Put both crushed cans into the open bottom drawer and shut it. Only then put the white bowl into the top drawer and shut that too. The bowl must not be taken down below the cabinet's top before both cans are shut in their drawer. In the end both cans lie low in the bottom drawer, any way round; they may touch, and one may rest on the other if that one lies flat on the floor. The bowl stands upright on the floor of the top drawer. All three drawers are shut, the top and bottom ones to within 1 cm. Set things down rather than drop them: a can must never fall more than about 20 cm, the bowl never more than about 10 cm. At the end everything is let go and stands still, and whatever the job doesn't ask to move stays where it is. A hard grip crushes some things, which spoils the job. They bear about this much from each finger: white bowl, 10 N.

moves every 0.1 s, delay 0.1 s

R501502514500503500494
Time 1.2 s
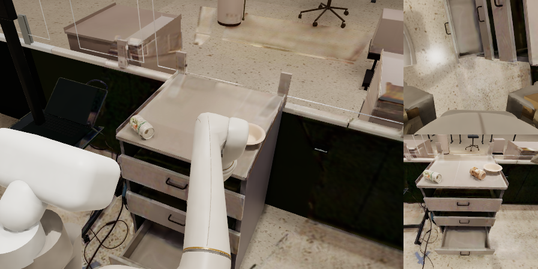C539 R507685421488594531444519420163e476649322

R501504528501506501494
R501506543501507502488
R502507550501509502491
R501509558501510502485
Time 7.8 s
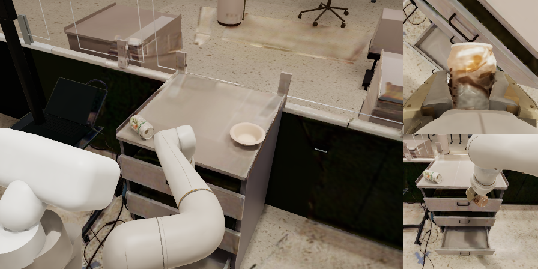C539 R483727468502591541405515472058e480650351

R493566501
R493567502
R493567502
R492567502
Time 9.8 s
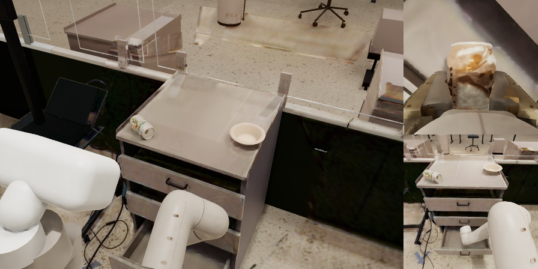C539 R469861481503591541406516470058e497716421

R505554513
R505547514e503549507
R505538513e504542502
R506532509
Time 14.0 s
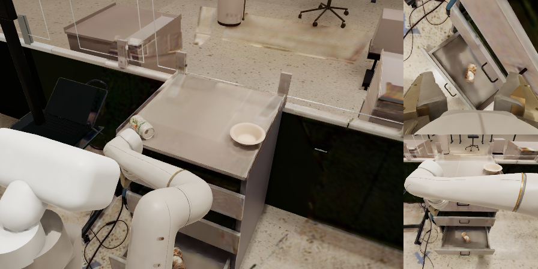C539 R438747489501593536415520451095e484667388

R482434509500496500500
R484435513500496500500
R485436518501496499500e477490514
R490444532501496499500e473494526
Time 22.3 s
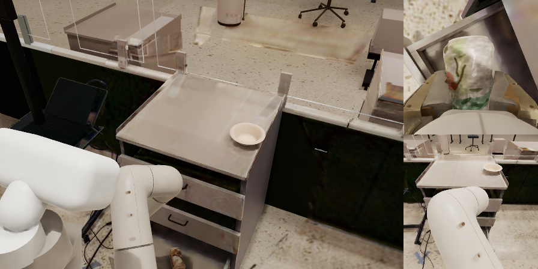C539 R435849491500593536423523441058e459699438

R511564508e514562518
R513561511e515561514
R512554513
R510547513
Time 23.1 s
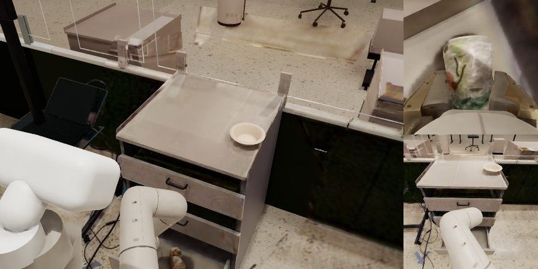C539 R442888502500593535422523441058e460736449

R502509502500501501530
R502503500500500500530
R502500500500500500519
hold
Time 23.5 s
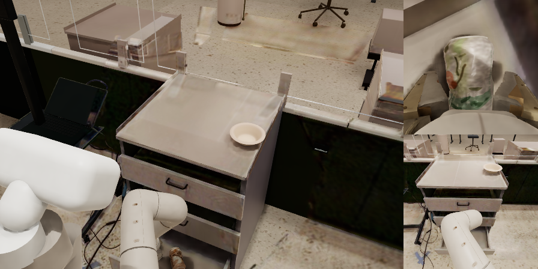C539 R442891503500594535422522441085e460740450

hold
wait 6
R500488495
R499475491
R498463489
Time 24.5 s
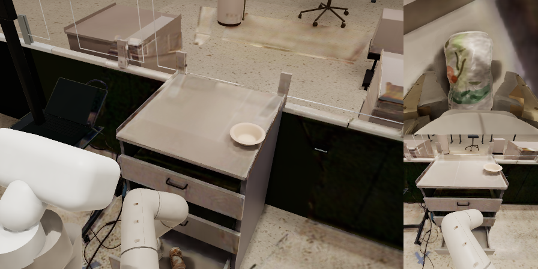C539 R443889501500594535422522441087e462737449

R497458488
R496456479502498497491
R493456470504496494491e520466482
R485471458506490488469e516485487
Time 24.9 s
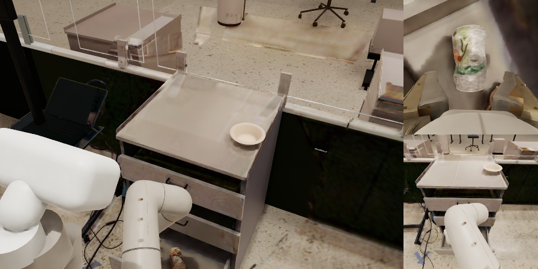C539 R442873493503593537424526440082e466724445

R482486450508487483473
R477496444508486483461
R476499445508484482472e488532510
R476510447507485482466e487552513
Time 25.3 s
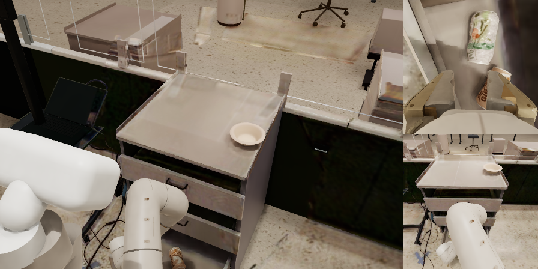C539 R438866473519584551446552434035e465725444

R479521446506487484478
R484536463502491490485
R488547480500495496495e494562503
R501540500e514549495
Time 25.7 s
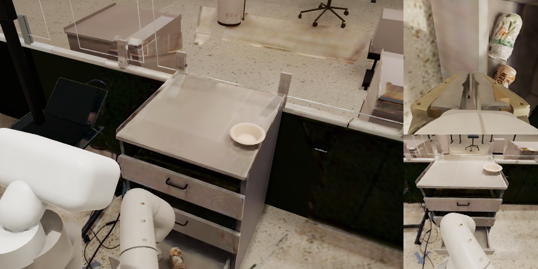C539 R431876458526575561468566432000e456745449

R508535506
R510517519
R512505523e517499494
R513499531e520493493
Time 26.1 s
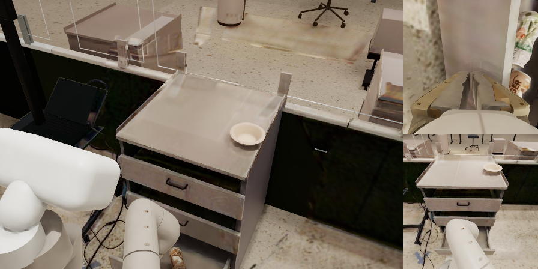C539 R434887462526575560470566431000e460757448

R517498535
R520495544
R522495547
R522495548
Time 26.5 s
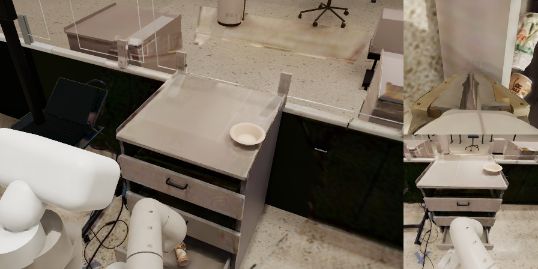C539 R440888475526576560469565430000e465754447

R522495548
R522495547
R522495547e507495498
R519495542e506497498
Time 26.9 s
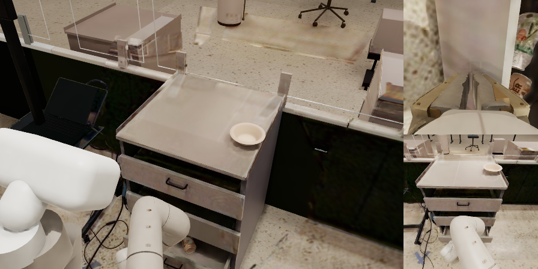C539 R448888492526576560469565431000e467750447

R518495538
R514497529
R512498524
R507499517
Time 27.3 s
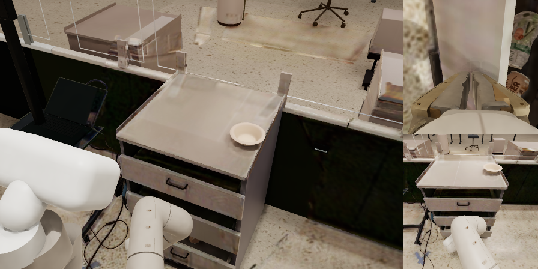C539 R454887506526575560469566432000e468750446

R505499513
R501499507
R500498504
R500498504
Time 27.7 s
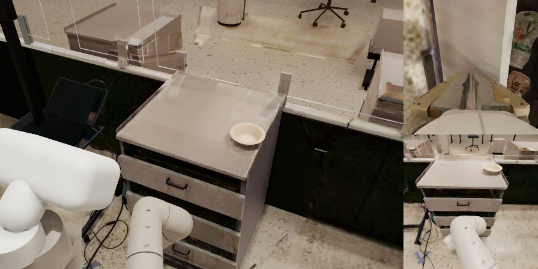C539 R456887509526575560469566432000e468750446

R500498504
R500498504
R500498504
R500497503
R501497503
R501497503
R500497503
R500498503
R501498503
R501498503
R497489493
R494481483
R490476471
R489475463
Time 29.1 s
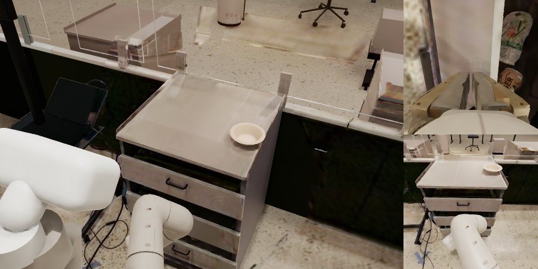C539 R455881506527574562470567433000e469745446

R491464464499499501514
R493456466500499501506
R500445476502500500500
R505438483503500499500
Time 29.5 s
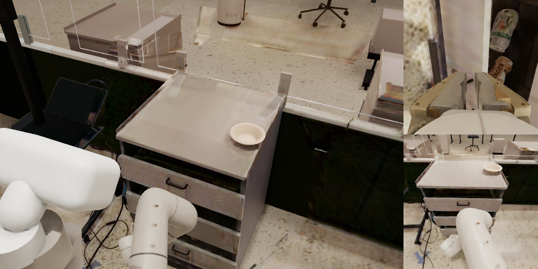C539 R452865493527573562470568433005e475732441

R509434489504500499508e524452472
R510434491504500499508e524453468
R512435491504500499509
R510434492504500499506
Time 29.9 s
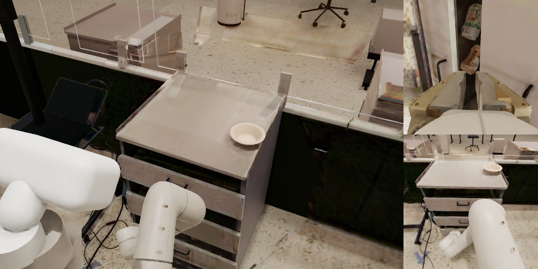C539 R457838490529569567472573438011e483712430

R511434491504500499508
R511433492504500498505
R511434492504500498507
R510433492504499499505
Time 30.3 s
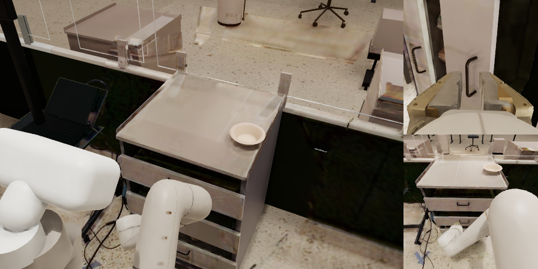C539 R462810488532564570474577442020e487691414

R511434491504499499508
R512434492505500498506
R510440492504500498507
R509445492503499499500e501472451
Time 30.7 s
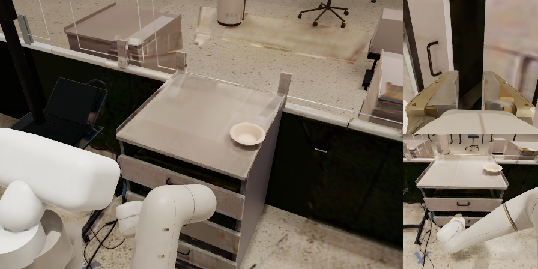C539 R466783486533558574476581447029e488674394

R510454499503499499505e502480461
R513461505503501499500
R512483513
R514500520
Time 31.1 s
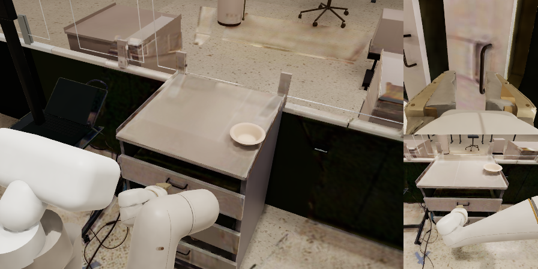C539 R471764488534554577478584451035e488666381

R510511520
R506514518
R503513512
R502511507
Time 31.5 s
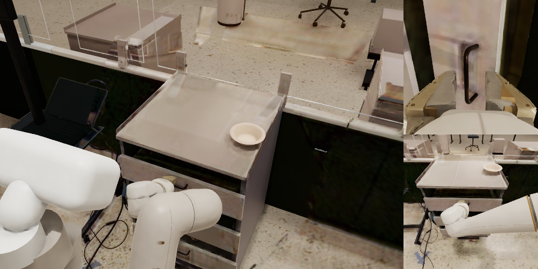C539 R476765496535553577477585452035e489668385

R499508503499499500465
R498507499499499500465
R497506498499499501480
R498500499
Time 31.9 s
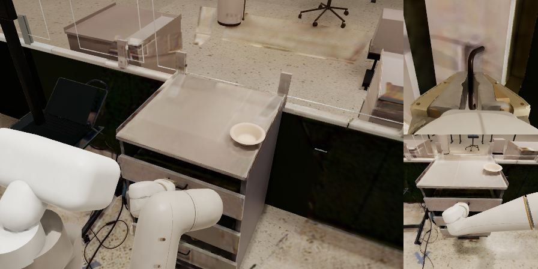C539 R477768498534554577478584451002e490670387

R498499499
R498499500
R498499500
R498499499
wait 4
R496500493
R493500486
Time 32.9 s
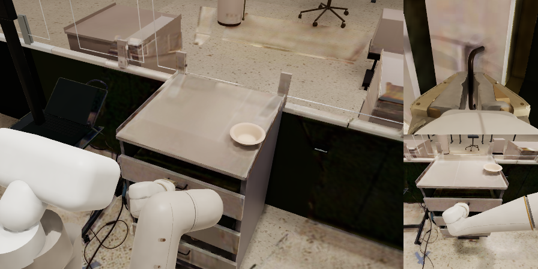C539 R476768497534554577477584451002e490669386

R489500478
R487500473
R484499467
R482499463
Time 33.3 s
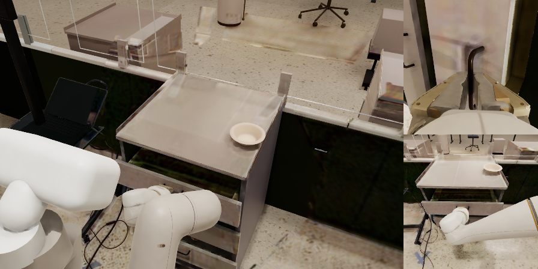C539 R472768487534554577477584451002e489667382

R481499458
R480499456
R480499456
R480499457
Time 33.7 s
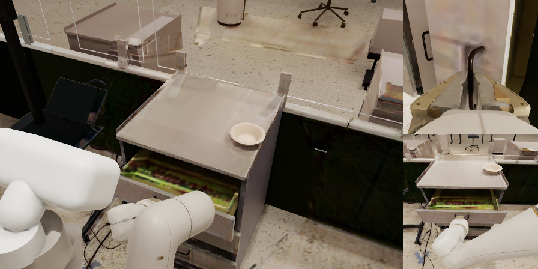C539 R464768470534554577477584451002e486663374

R482499460
R483499463
R486499469
R488499474
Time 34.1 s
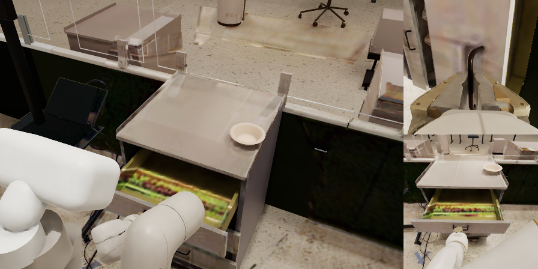C539 R456768453534555577477584451002e482659367

R491499480
R493499484
R497499492
hold
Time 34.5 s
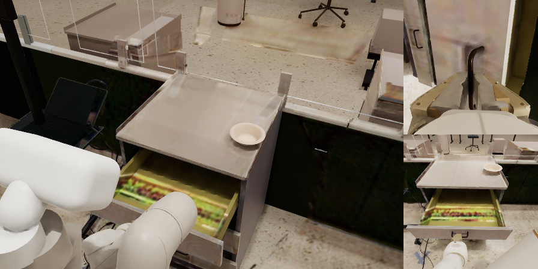C539 R453768445533555577477584451002e479658364

hold
hold
R501499501500500499531
R501499501500500499531
R501503499499500500520
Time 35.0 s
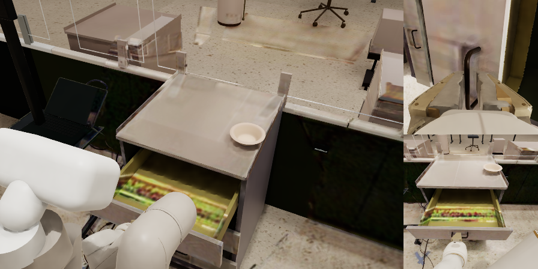C539 R453767446534553578478585452020e479657364

R502504498
R502504499
R502503499
R501503499
